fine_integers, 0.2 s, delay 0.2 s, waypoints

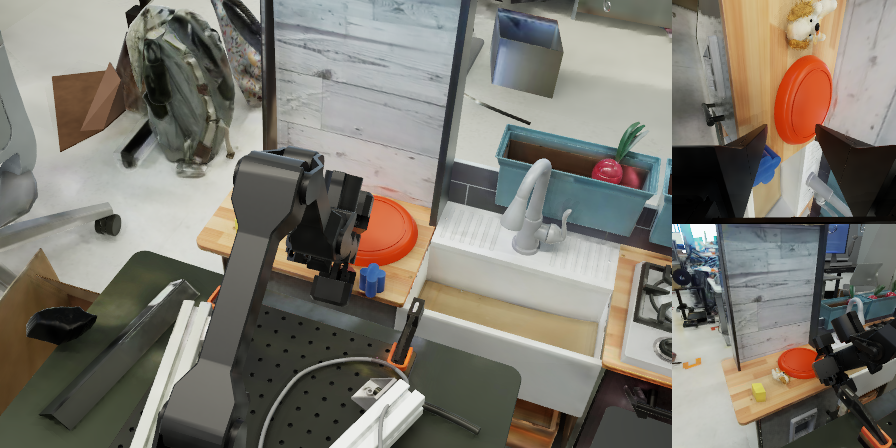R 534 51 54, 66 6 -75, 74 8 66, 56. Camera -311 -283 982, 66 29 -69, 40 -92 1
53396,5063,5367,17186,18941,7120,5579

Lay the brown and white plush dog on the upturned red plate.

53490,5054,10572,20413,16452,8276,5966
